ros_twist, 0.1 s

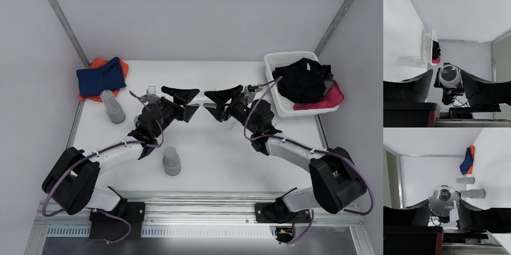R 336 -26 276, 70 71 -2, -2 -1 -100, 65. L 341 23 269, 83 -56 -5, 4 -2 100, 73. Camera -150 36 951, 48 0 -88, 1 -100 0

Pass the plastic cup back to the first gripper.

right_twist: {linear: {x: 0.000, y: 0.000, z: 0.000}, angular: {x: 0.00, y: 0.00, z: 0.00}}
right_gripper: {position: 0.065}
left_twist: {linear: {x: 0.000, y: 0.000, z: 0.000}, angular: {x: 0.00, y: 0.06, z: 0.01}}
left_gripper: {position: 0.068}
